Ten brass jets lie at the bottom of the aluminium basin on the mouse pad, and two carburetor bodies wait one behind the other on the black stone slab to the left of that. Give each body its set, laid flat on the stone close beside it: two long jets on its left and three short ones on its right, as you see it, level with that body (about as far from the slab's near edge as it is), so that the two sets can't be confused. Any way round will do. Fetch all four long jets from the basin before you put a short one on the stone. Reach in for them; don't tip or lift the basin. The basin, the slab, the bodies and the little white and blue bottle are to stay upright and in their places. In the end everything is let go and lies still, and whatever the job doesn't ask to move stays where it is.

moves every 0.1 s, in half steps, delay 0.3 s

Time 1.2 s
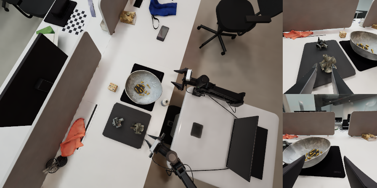C578 R557699328404497527527502596088 L509702223420529553555498584032

L505506559489518485500
L503504566486520483500
L506502557487518485500
L506502557485516486500
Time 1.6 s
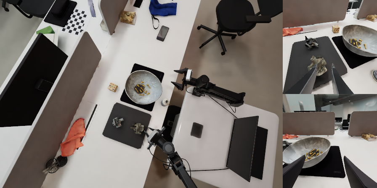C578 R557699328404497527527502596088 L510702233429540557562498578032

L505504566482518485500
L506502557486518488500
L508504556484518488500
L506504565482518489500
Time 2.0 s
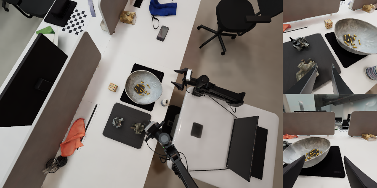C578 R557699328404497527527502596088 L510703246440553560570499571032

L507504559484518490500
L506504557484518488500
L506502565482518489500
L508502565482518491500
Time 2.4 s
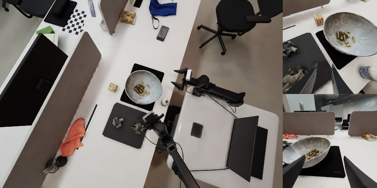C578 R557699328404497527527502596088 L510704259452563560578499563032

L510506562482518491500
L506504565480516492500
L507504567482516491500
L509504535487510494500
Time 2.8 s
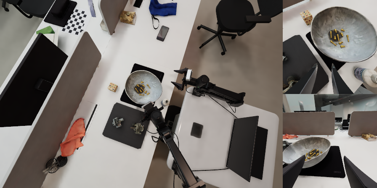C578 R557699328404497527527502596088 L511705271462572558584500555032

L506504525490508495500
L504498532492508496500
L505500536493508498500
L507502527493506498500
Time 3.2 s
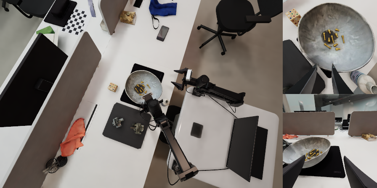C578 R557699328404497527527502596088 L511706282470579554588501548032

L504498520495506497500
L503496516495504497500
L504498513
L506500513496504499500
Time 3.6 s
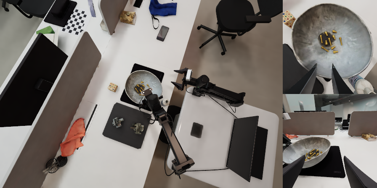C578 R557699328404497527527502596088 L511706288472581552589502545032

L504498513
L504496513
L503496510497502499500
L503496503
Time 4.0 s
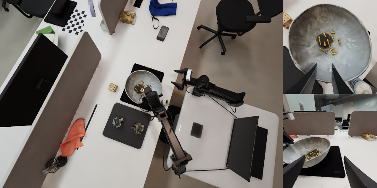C578 R557699328404497527527502596088 L512706291474583550590502543032

hold
L501496497
L502496499
L502496499
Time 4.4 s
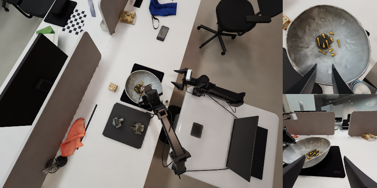C578 R557699328404497527527502596088 L512706293475583550590502543032

hold
hold
hold
hold
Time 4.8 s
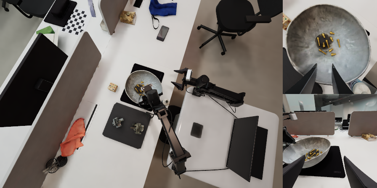C578 R557699328404497527527502596088 L512706293475583549590502543032

L495522518502492499495
L491544539503484501495
L492544534503484501500
L490546533503478501495
L483546539504470501500
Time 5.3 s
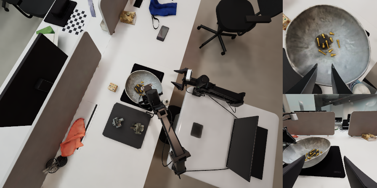C578 R557699328404497527527502596088 L512708295475583549590501544029

L485552537503470501500
L490550526502474499495
L488536521504478501500
L487532517505482503500
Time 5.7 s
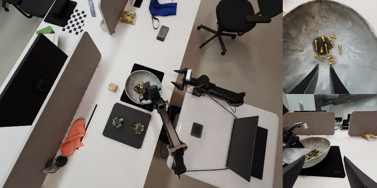C578 R557699328404497527527502596088 L510716301469583547585502553024

L488530514503486503500
L491522511503488501500
L492518509501492502500
L492514507503494501500
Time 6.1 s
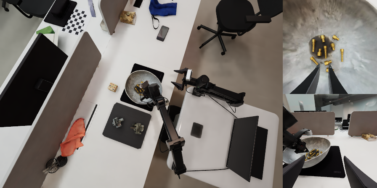C578 R557699328404497527527502596088 L509726305463583543577501564020

L492514507
L492516507
L492518507
L491514505
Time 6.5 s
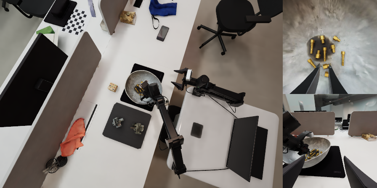C578 R557699328404497527527502596088 L509729306462582542575501566020

L493506504
L492502502
L494502500
L494500500
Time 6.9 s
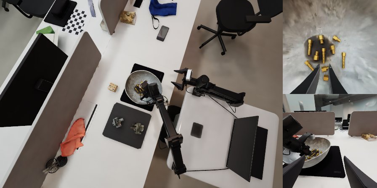C578 R557699328404497527527502596088 L509732308462582542575501566020

L494500500
L494500500
L494500500
L496500499
hold
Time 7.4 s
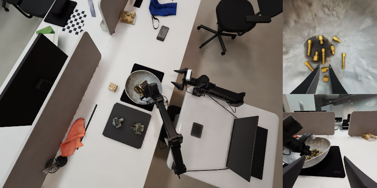C578 R557699328404497527527502596088 L508732308462582542575501566020

hold
hold
hold
L496516501498498501500
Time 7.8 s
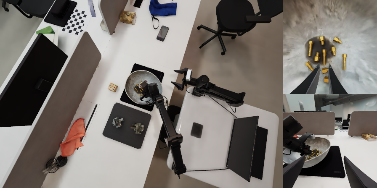C578 R557699328404497527527502596088 L508732308461582542574501567020

L492530502
L490534503
L492524507
L492516509
L494512508
L494510508
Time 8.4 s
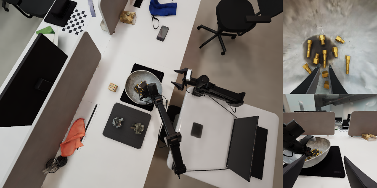C578 R557699328404497527527502596088 L506736308460582541573502568020

L494510508
L496510508
L497508505
L499506503
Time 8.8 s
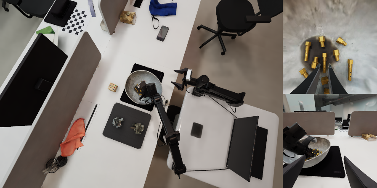C578 R557699328404497527527502596088 L505739310460582541573502568020

L501506502
L500506500
L502504499
L502504499
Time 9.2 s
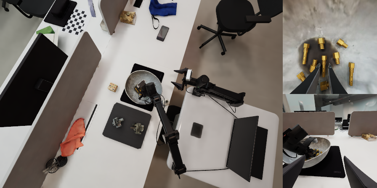C578 R557699328404497527527502596088 L504740311459582541573501569020

L504504499
L504504499
L504504499
L503504497
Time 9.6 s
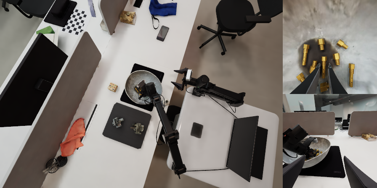C578 R557699328404497527527502596088 L504740311459581541573501569020

L503504497
L504504499
L502504499
L501504497
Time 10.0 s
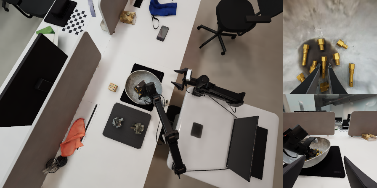C578 R557699328404497527527502596088 L504740311460582541573502568020

L501504497
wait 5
L502506499
L502504499500498500487
L502504499500498500487
L499506498499498498494
L499506496
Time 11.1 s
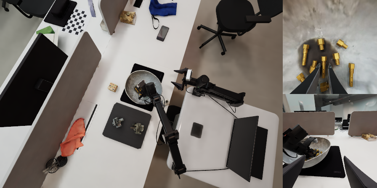C578 R557699328404497527527502596088 L504740311460582542573501568016

L499504496
L499504498
L499504498
L499504498
L499504498
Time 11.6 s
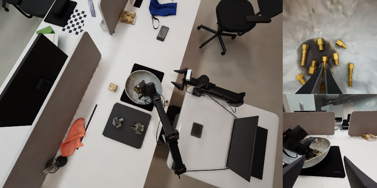C578 R557699328404497527527502596088 L504740311460581542573501568009

L499504498
L499504498
L499504498
L501504497
hold
L500474494498502501500
L500444487
L495408478501508502500
L487372479508512506500
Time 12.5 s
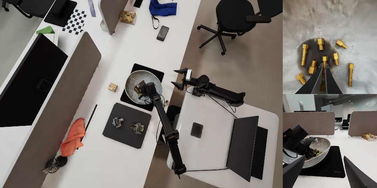C578 R557699328404497527527502596088 L504740311460582542573501568009

L475342481516516510500
L469346476516516512500
L462366460511520509492
L454378450511522509492
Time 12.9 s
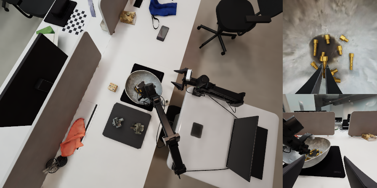C578 R557699328404497527527502596088 L504733305464585538575502566009

L453408446511522509493
L451438447509520510493
L451454453510518511493
L457456457512520511493
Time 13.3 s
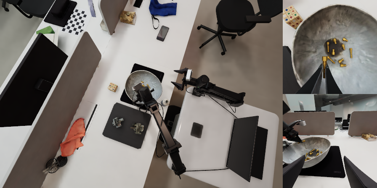C578 R557699328404497527527502596088 L497712295469584544582501557008

L452452457514520512493
L450454455514520512493
L449456453514522512493
L452458455515522514493
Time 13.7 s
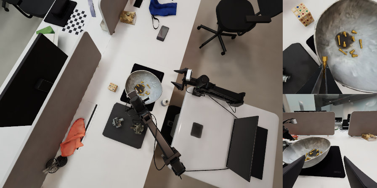C578 R557699328404497527527502596088 L490711283473585545586501550008

L452456455515522514493
L452458455513522515493
L451460453513522513493
L454462450511522513493
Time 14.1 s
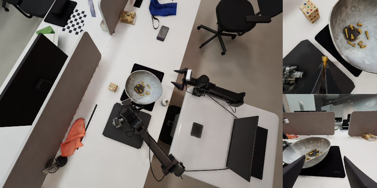C578 R557699328404497527527502596088 L482711270479585549591499541008

L471462476511518513493
L471462476511518513493
L464462467510520511493
L452468450510520511493
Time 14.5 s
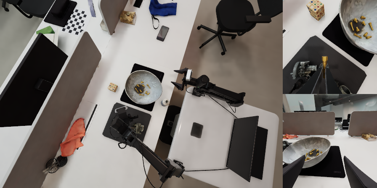C578 R557699328404497527527502596088 L473710258484583553595498532008

L448476443509520514493
L454474448509522516493
L457472451512524517493
L454474450512522517493
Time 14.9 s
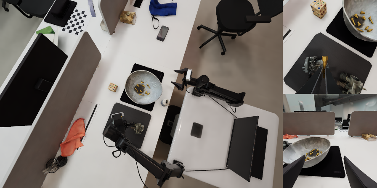C578 R557699328404497527527502596088 L468708250488582556597498524008

L454476448511522520493
L454476448511522520493
L457494453510522518493
L464514459507520516493
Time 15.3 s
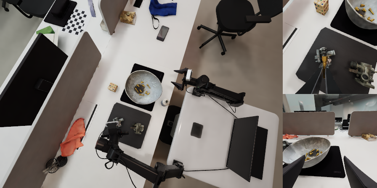C578 R557699328404497527527502596088 L459709236492580560599501512008

L469522468507518515493
L474530485506518513493
L480540498506518511493
L485550505506516511493
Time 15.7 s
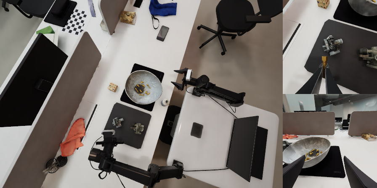C578 R557699328404497527527502596088 L451713225495578562600504504008

L485522507506512513493
L483514514506508511493
L485514518505508509493
L485520518504508505493
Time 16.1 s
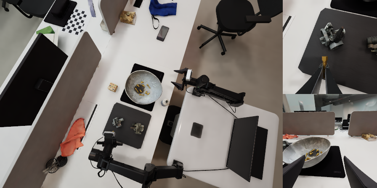C578 R557699328404497527527502596088 L451726222501578562600502495008

L487514517504508507493
L490498516505506509493
L489494518505506509493
L487494519505504509493
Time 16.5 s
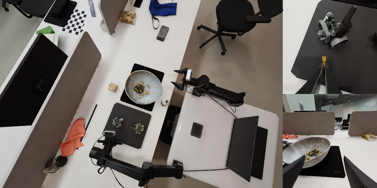C578 R557699328404497527527502596088 L450733222504579561600500493008

L490496520505504509493
L489492518505504509493
L487494519506504511493
L488492516505502509493
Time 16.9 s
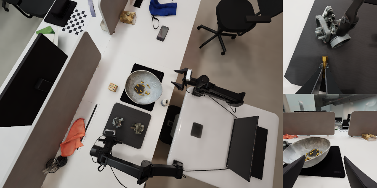C578 R557699328404497527527502596088 L450737224506579561600499491009

L487488517506502511493
L487492519504502511493
L488492516504502511514
L488490516502504512511
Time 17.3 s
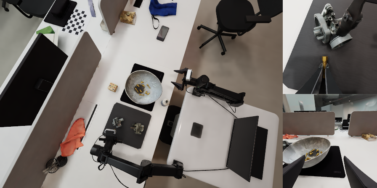C578 R557699328404497527527502596088 L450738224507579561600498491009

L488490514501504510508
L487490511499502511500
L488490508501502510500
L488490508501502510500
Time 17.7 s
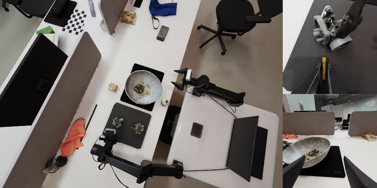C578 R557699328404497527527502596088 L450738225507578562600498491018

L490490508501502508500
L489490506501502508500
L491490505502502506500
L494492502
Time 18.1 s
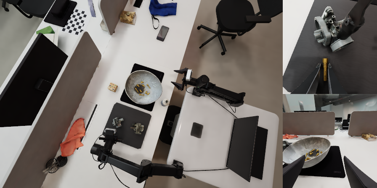C578 R557699328404497527527502596088 L450738226507578562600499491018

L498496501
hold
hold
hold
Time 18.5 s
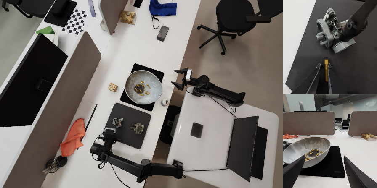C578 R557699328404497527527502596088 L449738227505579562599502490018

hold
hold
hold
hold
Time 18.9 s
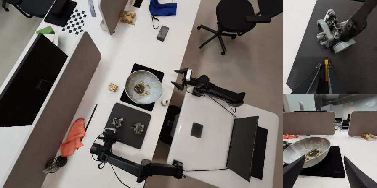C578 R557699328404497527527502596088 L448737227504578562599503490018

L503476495501500504500
L503454491502498508500
L503412495506496513500
L503384503511496520500
L513378515508494512500
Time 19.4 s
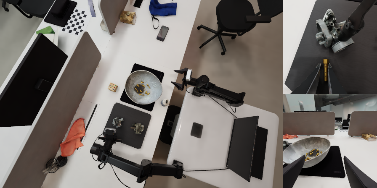C578 R557699328404497527527502596088 L449736226505578562599502490018

L518384524506490506500
L534418541503490495500
L545444553499492492500
L543462553499492492500
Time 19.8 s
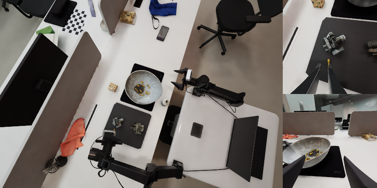C578 R557699328404497527527502596088 L450717227496575566599512493018

L543476553497490490509
L541486554495490491509
L542494558494490489505
L542496558492488488505
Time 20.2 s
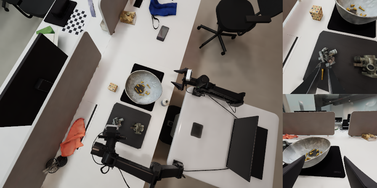C578 R557699328404497527527502596088 L458706237498574567600507496020

L540494558492488488505
L542494558492488488500
L542496558492488490500
L544500557492488490500
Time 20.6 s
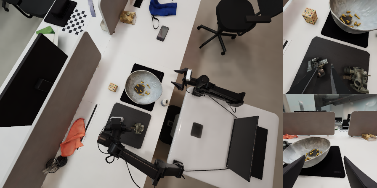C578 R557699328404497527527502596088 L466706247501576565600499499028

L540498558494488494500
L540498558496488495500
L538498559497486497500
L538494559499486498500
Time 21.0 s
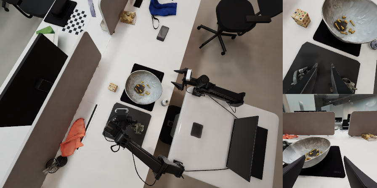C578 R557699328404497527527502596088 L477706260505579561599490504031

L539490561499486498500
L539490561499488498500
L537490562499488498500
L537498564502488499500
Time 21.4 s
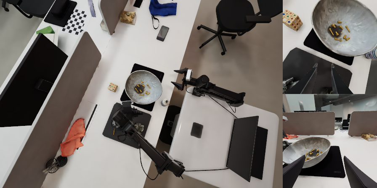C578 R557699328404497527527502596088 L486707271506580560599486510031

L537500564502486499500
L537498564504486499500
L536496564504488501500
L536498564504488501500
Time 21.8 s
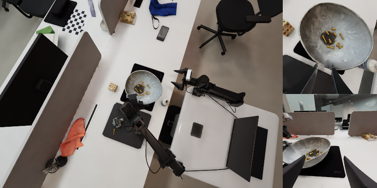C578 R557699328404497527527502596088 L495706282505580560598483514031

L536496564506488500500
L536504564506488500500
L534512565504488499500
L532518561504488499500
